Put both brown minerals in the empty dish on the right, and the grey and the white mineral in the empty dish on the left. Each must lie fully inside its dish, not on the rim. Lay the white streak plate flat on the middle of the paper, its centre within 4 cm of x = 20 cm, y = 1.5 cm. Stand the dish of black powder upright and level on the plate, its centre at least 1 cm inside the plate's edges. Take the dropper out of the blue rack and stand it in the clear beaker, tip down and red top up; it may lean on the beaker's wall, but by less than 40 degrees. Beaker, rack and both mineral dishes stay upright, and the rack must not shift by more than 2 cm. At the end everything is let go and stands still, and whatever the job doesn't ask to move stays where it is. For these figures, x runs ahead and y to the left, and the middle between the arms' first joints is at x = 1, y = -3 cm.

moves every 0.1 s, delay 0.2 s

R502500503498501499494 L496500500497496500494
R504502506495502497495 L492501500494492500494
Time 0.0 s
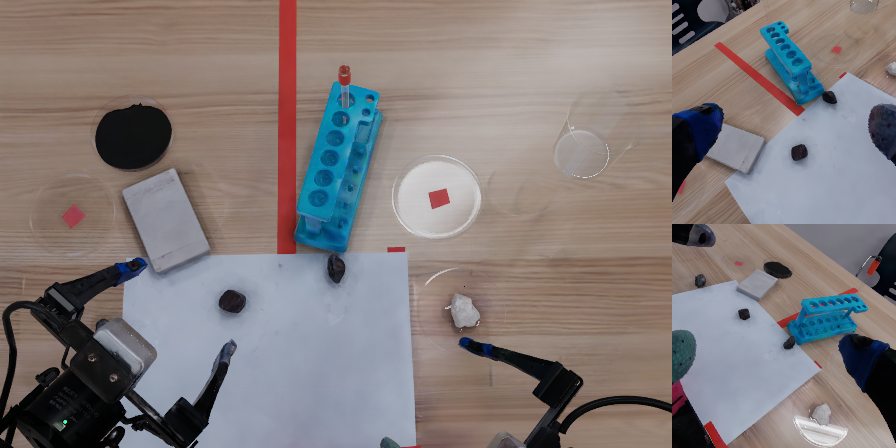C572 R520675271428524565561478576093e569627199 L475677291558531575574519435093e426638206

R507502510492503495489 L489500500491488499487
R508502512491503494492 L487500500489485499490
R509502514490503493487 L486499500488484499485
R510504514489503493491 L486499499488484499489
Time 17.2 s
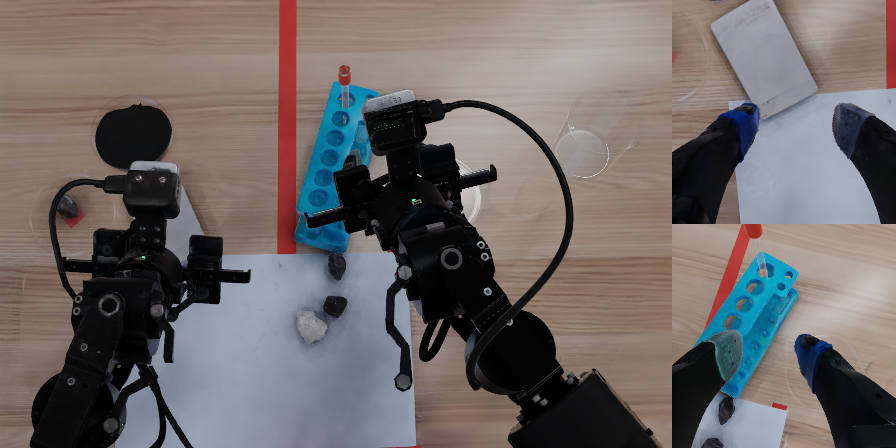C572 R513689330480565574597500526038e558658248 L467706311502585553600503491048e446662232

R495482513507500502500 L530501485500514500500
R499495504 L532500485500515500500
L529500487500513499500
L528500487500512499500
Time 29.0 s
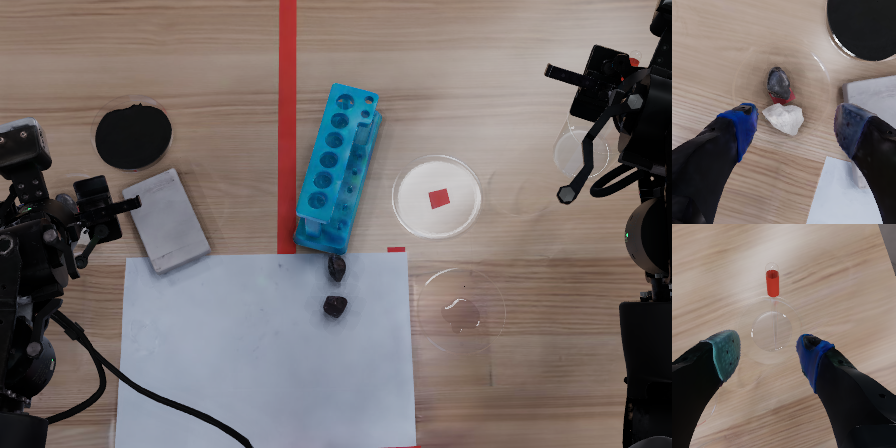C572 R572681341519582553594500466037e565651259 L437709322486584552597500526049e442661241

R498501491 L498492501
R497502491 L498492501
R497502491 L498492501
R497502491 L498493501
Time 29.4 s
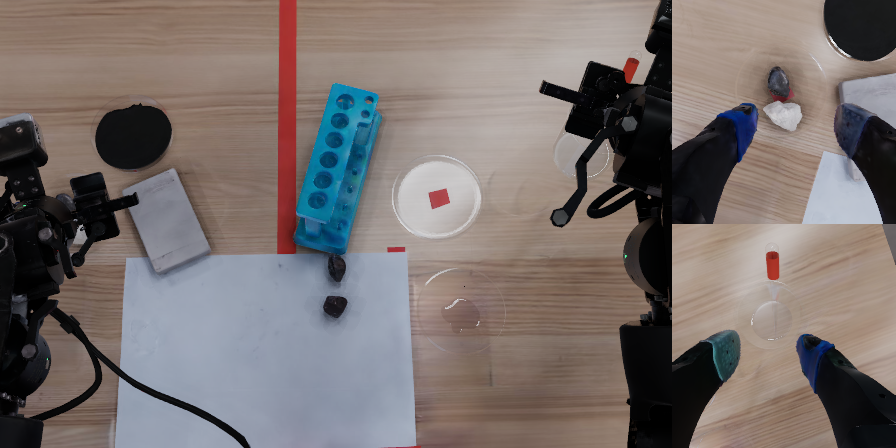C572 R571681337519582553594500466037e566652256 L437706322487585552597499526049e441660241

R499502494 L497495501
R500502496 L497497501
R501502498 L498498501
R500502498 L498499501
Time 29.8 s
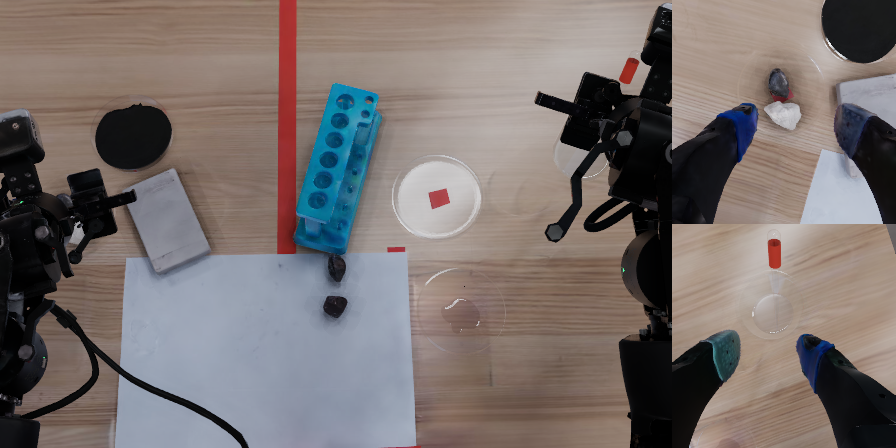C572 R570681335519582553594500466037e566653254 L437704322486584552597500526049e440660241

R500502498 L498499501
R500502498
R500502498
R500502498
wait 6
R488505494499497500505 L504500500
R477510489499493500505 L507501500500498500500
R468513485499490500500 L511501500500498500511
R466515484499489500500 L514501500501499499511
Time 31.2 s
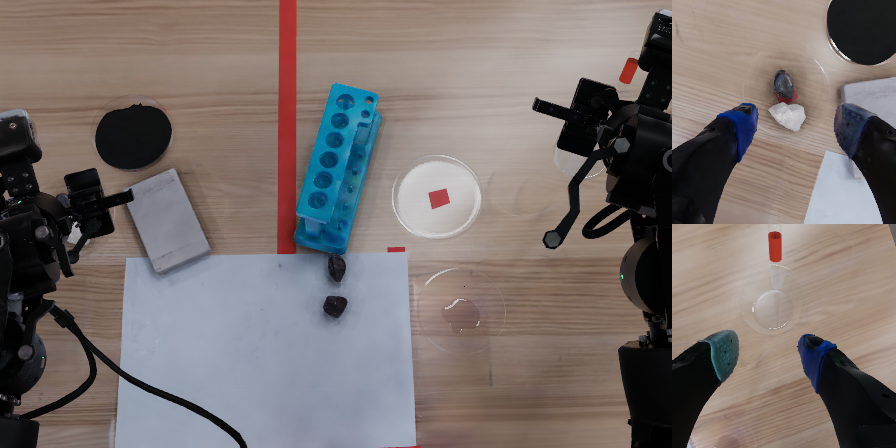C572 R568682333518583553595500468041e566653252 L436704322484584552596501527049e441660241

R466514484500489500500 L513501500501500499506
R478509489500493500500 L509501500
R477509489500493500500 L510501500501500499500
R473510488500492499500 L512501500501499500500
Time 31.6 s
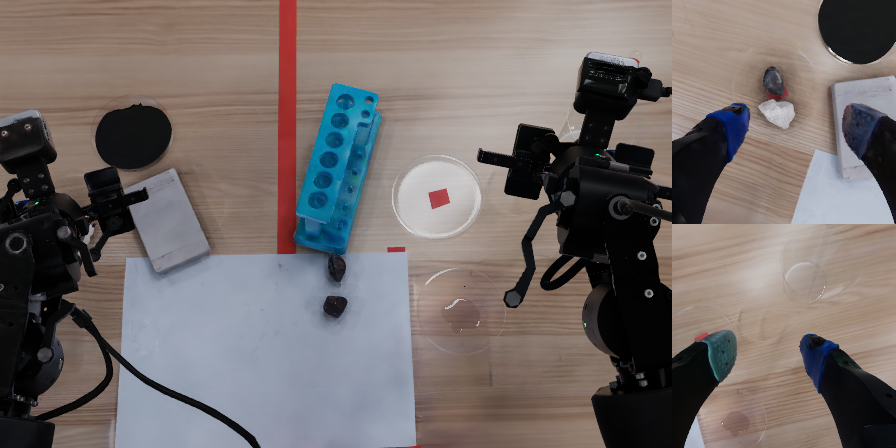C572 R556687327511584554598500480042e564655246 L439704322483584552596501529059e443661241

R464514484499490500500 L516502499501499499500
R475510489499492501500 L513502499
R477509489500493501508 L512502499501499499507e515504498
R473510487500492500508e489505489 L513502499501498500507e518504498
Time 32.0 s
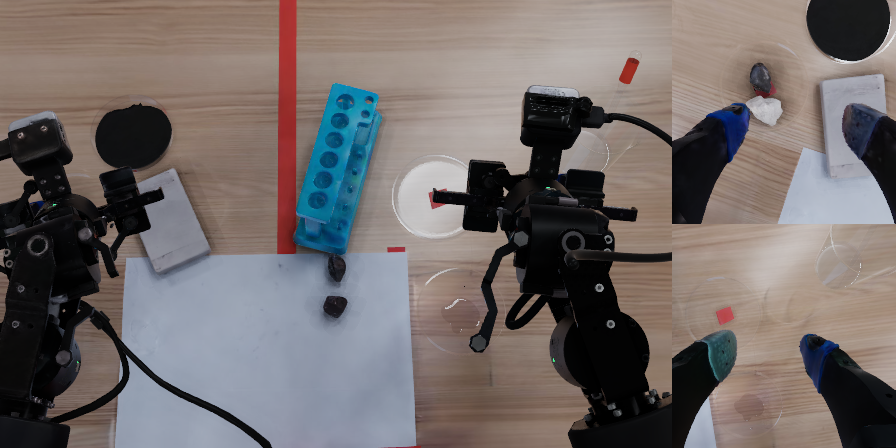C572 R546691322506584554600499491042e562657242 L442704322482583553595501531059e445662241

R465514483499489500500e487506488 L518504499501498499500
R475510488499492501500 L512502499
R477509489500493500500 L513503499500499499506
R472510488500492500500 L514503498500498499506
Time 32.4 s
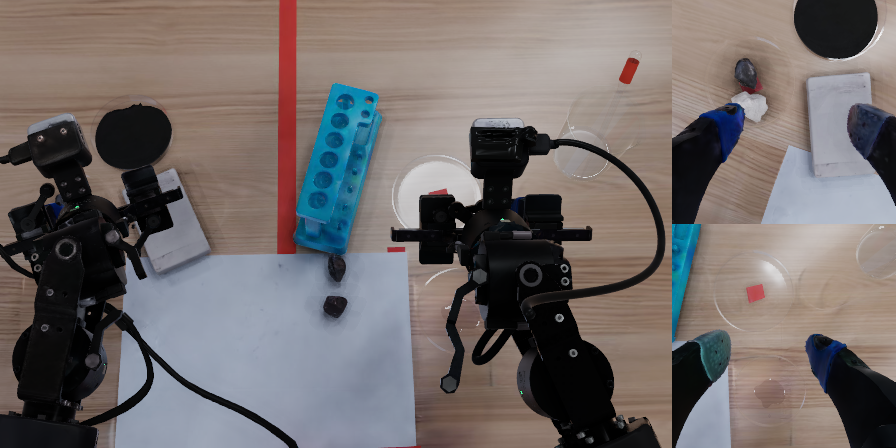C572 R536696316500584554600499502049e559658238 L446705322480582554594501533066e450663241

R464514483499489501500 L518504499501498499500
R476509488499493500500 L513503499
R477510488499493500500 L513504498500499499507
R472512487500491500500 L514504498500499500507
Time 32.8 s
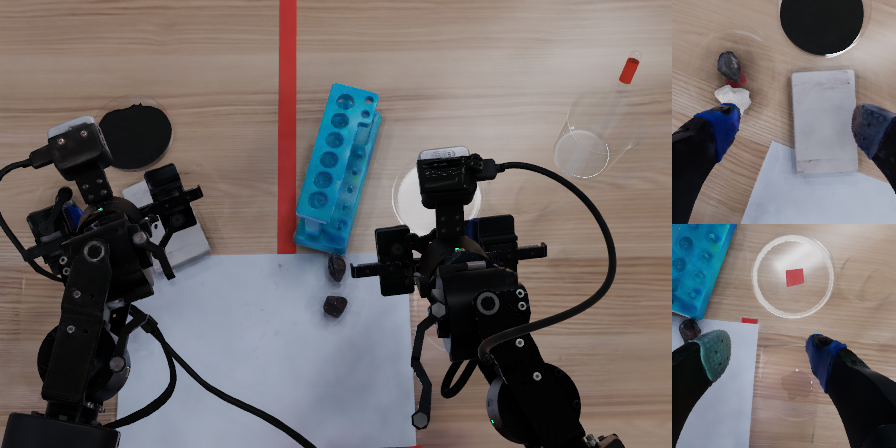C572 R527699312494584554599499511049e557659236 L450705322478581554593501536071e452663241

R468515483499490500500 L517504498500499500500
R477510487499493500500 L513503498
R481508490499494500500 L511502499500499499506e513501499
R482508492500494500500 L509502499500499499506e513501499
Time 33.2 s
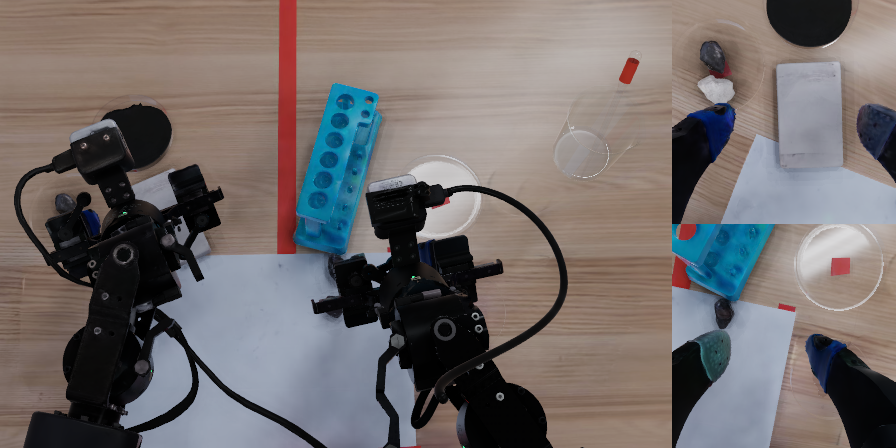C572 R516703306489584552597499523049e555660234 L455706322477581554593501537078e456664241

R482508491499494501500 L510504498
R486506492499496500500 L507504498500499500500
R488505494500497500500 L507503499
R489505495500497500500 L507503498
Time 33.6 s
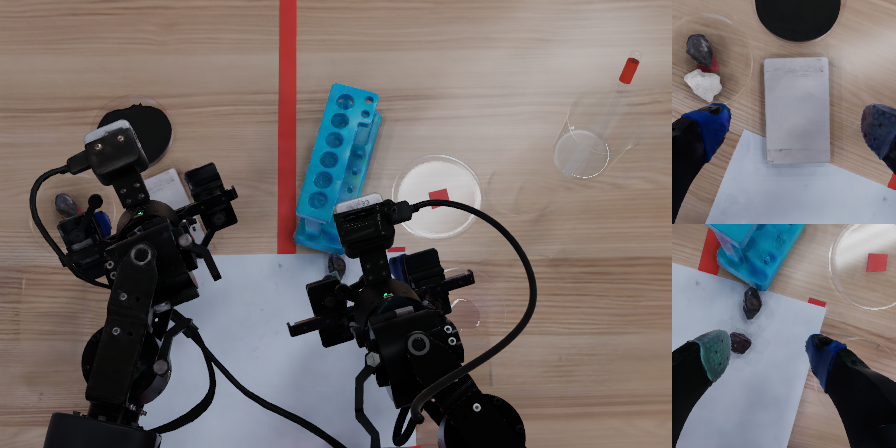C572 R510705303485585551596500529049e553660233 L458706322477581554592501538083e459664240

R492504495499497500500 L506502499
R492503496500497500500 L505501499
R492503497 L506502499
R491504496500497500500 L506502499500499499500
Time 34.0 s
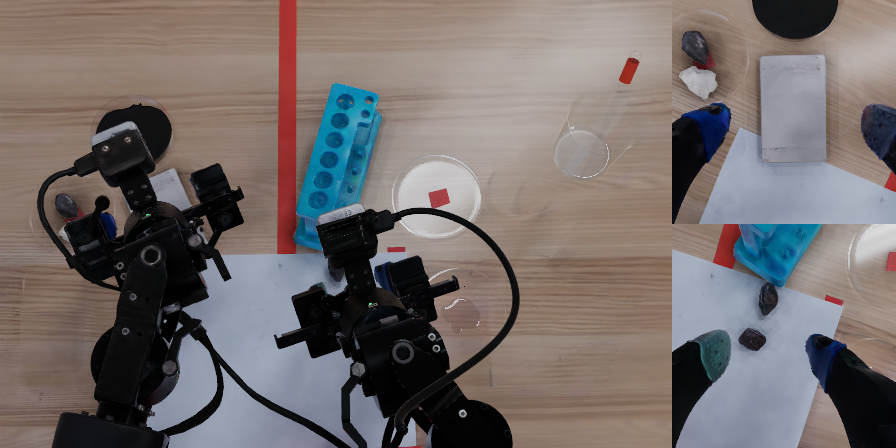C572 R507707301484585550595500532049e552660233 L459707322476580555592501539083e460664240

R494503496 L505501499
R496502498 L504501499
R498501499 L503501500
R498501499 L503501499
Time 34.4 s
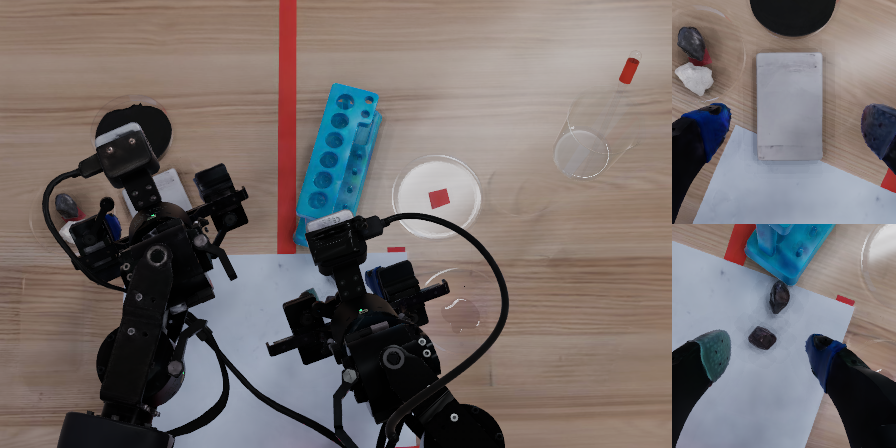C572 R505708300482585550594499534049e551661233 L460707322475580554592501540083e461664240

R498500500 L503501499
L503501500
L503501500
R498500500 L503501499
R498500500 L503500500
L503500500
L503500500
L503500500
L503500500
L503500500
L502500500
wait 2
